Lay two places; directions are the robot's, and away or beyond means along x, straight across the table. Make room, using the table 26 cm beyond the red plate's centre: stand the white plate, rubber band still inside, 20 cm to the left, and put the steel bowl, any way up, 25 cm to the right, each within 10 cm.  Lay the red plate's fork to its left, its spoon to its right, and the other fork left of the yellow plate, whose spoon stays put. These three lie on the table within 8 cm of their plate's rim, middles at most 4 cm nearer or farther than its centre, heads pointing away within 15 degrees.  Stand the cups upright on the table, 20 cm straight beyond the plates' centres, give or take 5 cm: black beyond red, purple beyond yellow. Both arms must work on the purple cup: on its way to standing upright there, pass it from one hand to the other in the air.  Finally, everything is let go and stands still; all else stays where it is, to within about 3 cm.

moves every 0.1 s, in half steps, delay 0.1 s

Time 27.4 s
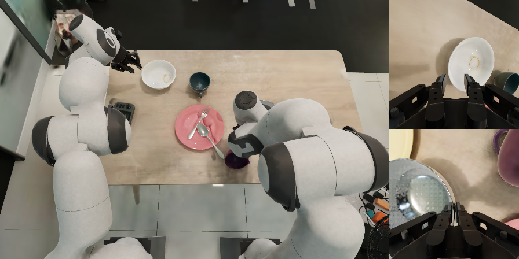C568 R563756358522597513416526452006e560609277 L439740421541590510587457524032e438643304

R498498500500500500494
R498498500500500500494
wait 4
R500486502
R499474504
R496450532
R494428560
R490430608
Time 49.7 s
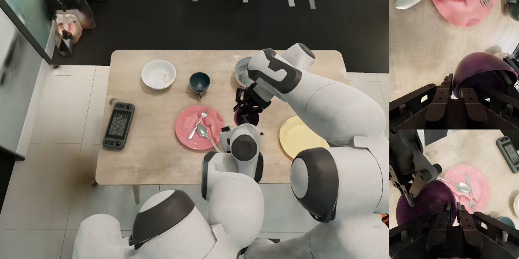C568 R547723362453587483426472561008e573604271 L559731347525582552474454585008e501616242

R498496500 L513494498
R498496500 L511496498
R496496499 L510496500
R496498499 L508498500
R494500499 L506500499
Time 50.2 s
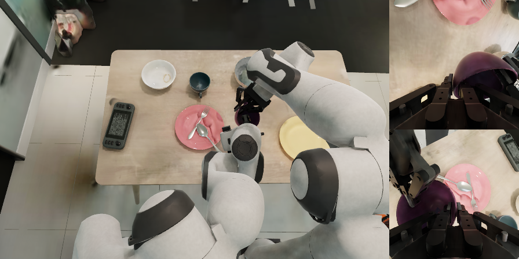C568 R547723362455588483426474561008e572604271 L559730347525582552474454585008e501615242

R494500499 L507502497
R494500499 L507502497
R494500499 L507502497
R494500499 L507502497
R494500499 L507502497
R494500499 L507502497
R494500499 L507502497
R494500499 L507502497500502500524
R494500499 L507502497500502500524
R494500499 L507502497500502500524
R496500497 L500504502500500500513
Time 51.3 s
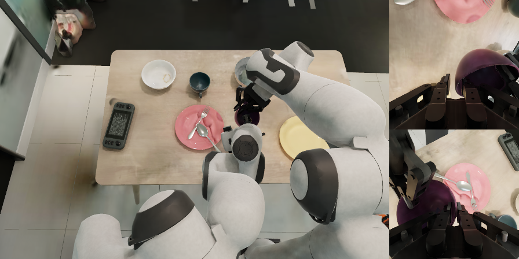C568 R546723363456588484425473561008e572604271 L562729346527581552475454585031e501615242

R501500494 L488508508
R503500495 L486508507
R503500495 L486508507
R503500495 L486508507
R503500495 L487508505
R503500495 L489508504
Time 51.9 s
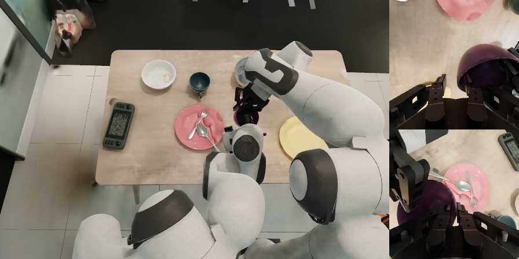C568 R546723363456588484425474561008e572604271 L561729347527581552474454585032e501615242

R501500494 L494506501
R501500494 L498504500
R502510500 L501496496
R503520507500496502492 L501488494
R528542524498486498492 L495468485500506502500
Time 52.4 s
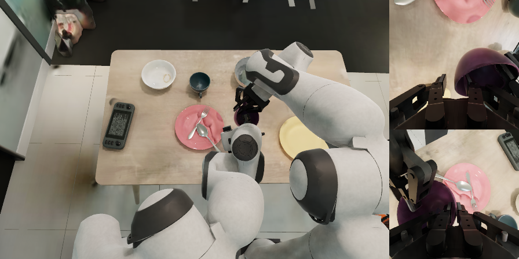C568 R547724362455588484426474562008e573605273 L560729347526581552474454585032e500614241

R552562543499474494492 L488450477497512504500e477472452
R595572564498458487492 L467456473490528508500e442448484
R628574581497448483492 L447466471482542511500
R651568590496442481492 L425496479473556513500
R659562593494438478492 L408518492469566514500
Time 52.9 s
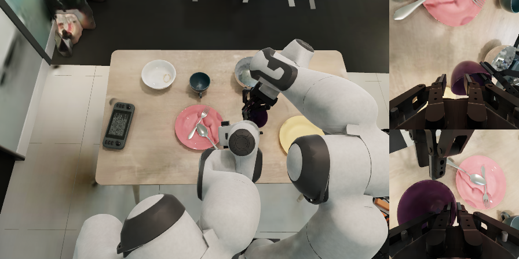C568 R562732368466591475413480545008e575612282 L554727346527586544495456590032e495611242

R661556594494438478492 L404534503467572514500
R659552593494438478492 L407542508469574512500
R657550591494436478492 L414550509471576514495
R659552589494436478492 L424556511472576517495
R657556589494438478492 L433562517472576517495
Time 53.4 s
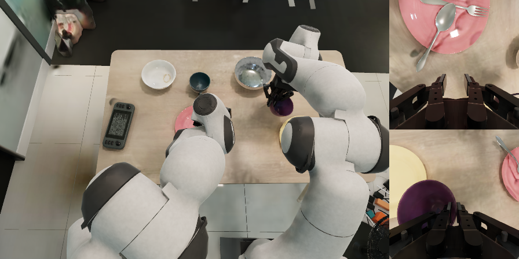C568 R592740381490593463401494510008e579630296 L533736347530595510543477587027e485608256

R658562587494438478492 L434574525474574519500
R643568580496442479492 L441584531475570522500
R630570573496448481492 L447590532479566522500
R598568559495458483492 L468578528484550519500
R574564546497464485492 L483562523489536514500
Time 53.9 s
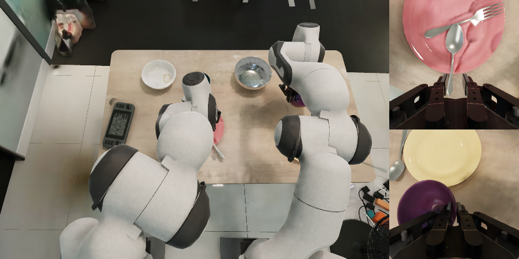C568 R616752391513592462403504478008e583649305 L520747349519597484578495562027e486614266

R548552534498474489492 L499538516492520511500
R531542527498482491492 L503518513494512507500
R524528523499486494492 L506506511497506504500
R522518521501488494492 L502500511
R521510518501490494492 L500500508
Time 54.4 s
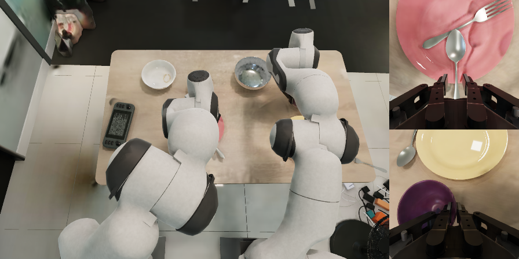C568 R619759394518591462405506470008e583658308 L520752350515597481583498556027e490619270

R519510516501492494492 L500502508
R520510514501492494492 L500502508
R520510514501492494492 L501504506
R520510514501492494492 L499506504
R520510514501492494492 L500504502
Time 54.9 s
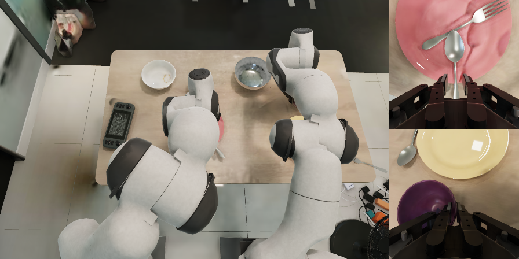C568 R620759394519591462405507469008e583659308 L520752351514597480584499555027e490620271

R517510516501492496492
R512508513500494498492
R507506507
R504506501
R501506496
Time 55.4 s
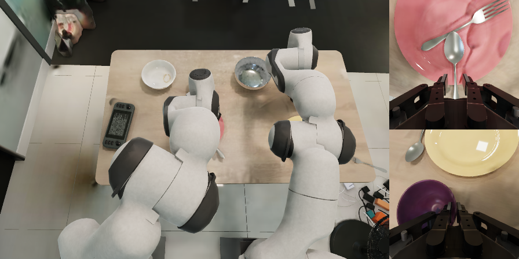C568 R622760396522590463406510466008e584662309 L520753352514597480584500554027e490620271

R499504496
R499504494
R499504494
R499504494
R499504494500502502524 L501506496
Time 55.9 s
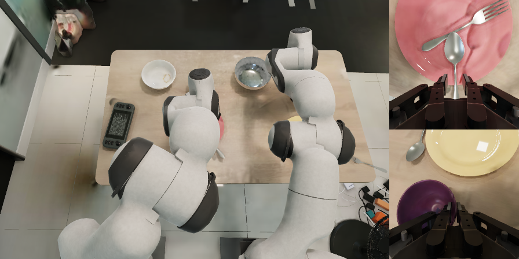C568 R622760396523590463407509466008e584663309 L519752352514597480584500555027e490620271

R499504494500502502524 L501516494
R499504494500502502524 L502536490
R496502497500502502513 L505556487
R494494501 L507566487
R493486505 L510570490502500498500
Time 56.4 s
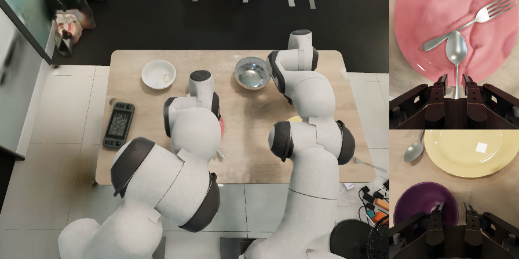C568 R623762395522590462406509466031e584663309 L519756350511597478584502554027e492622272

R490462510 L511560496
R487438512 L512550500503498495500
R485396513 L513534507504498493500
R483362511 L512524511504498493500
R484368507 L512516513506500491500
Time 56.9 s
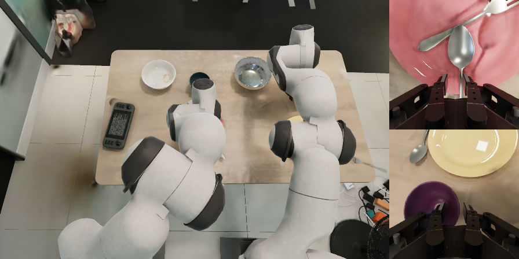C568 R622752398522590463406509466031e584661308 L519763348509597478584504554027e494626273

R485390501 L510516510504500491500
R487436495 L512516511504500491500
R487472491 L510516510504498491500
R488494489 L509514508503498495500
R488500489 L505510505
